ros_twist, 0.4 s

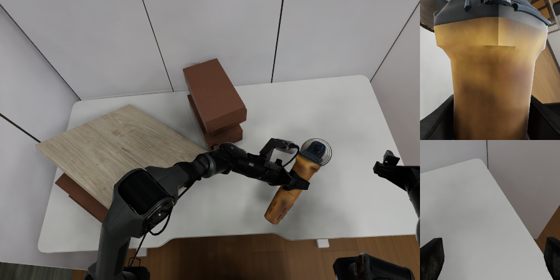R 220 -400 267, 76 -33 -56, -40 -92 0, 85. L 236 -180 135, -18 -86 -48, -57 -31 76, 55. Camera -4 -1 859, 47 7 -88, -4 -99 -10

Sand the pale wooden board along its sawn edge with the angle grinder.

right_twist: {linear: {x: 0.000, y: 0.000, z: 0.000}, angular: {x: 0.00, y: 0.00, z: 0.00}}
right_gripper: {position: 0.085}
left_twist: {linear: {x: 0.000, y: 0.001, z: 0.002}, angular: {x: 0.00, y: 0.00, z: 0.00}}
left_gripper: {position: 0.015}
